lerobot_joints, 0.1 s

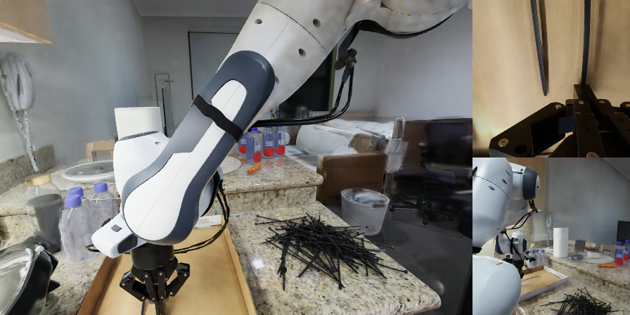R joints 22 23 20 -122 -13 144 -112, 426 380 23, -2 -1 -100, -29 -96 2, 4. Camera 21 402 426, 87 -43 -25, -44 -90 -2
{"j1.pos": 21.6, "j2.pos": 22.9, "j3.pos": 19.8, "j4.pos": -121.9, "j5.pos": -13.2, "j6.pos": 144.0, "j7.pos": -111.8, "grip.pos": 4}

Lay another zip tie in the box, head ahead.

{"j1.pos": 21.7, "j2.pos": 22.9, "j3.pos": 19.7, "j4.pos": -122.7, "j5.pos": -13.5, "j6.pos": 145.8, "j7.pos": -111.5, "grip.pos": 0}
